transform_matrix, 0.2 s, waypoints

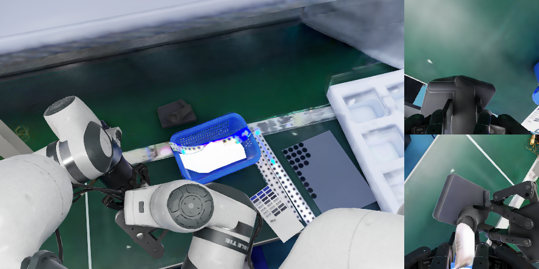R 302 181 205, 34 20 -92, 77 50 39, 27. L 337 220 150, -38 -24 -89, 53 -85 0, 37. Camera 37 141 1045, 44 -13 -89, -29 -96 0
right matrix: -0.540 0.770 0.340 0.302 0.841 0.504 0.197 0.181 -0.020 0.392 -0.920 0.205; gripper: 0.027
left matrix: 0.755 0.534 -0.381 0.337 0.478 -0.845 -0.237 0.220 -0.449 -0.003 -0.893 0.150; gripper: 0.037

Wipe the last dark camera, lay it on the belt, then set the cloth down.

right matrix: -0.541 0.769 0.341 0.305 0.841 0.506 0.194 0.172 -0.023 0.391 -0.920 0.204; gripper: 0.000
left matrix: 0.756 0.532 -0.381 0.337 0.477 -0.847 -0.236 0.221 -0.448 -0.004 -0.894 0.149; gripper: 0.000
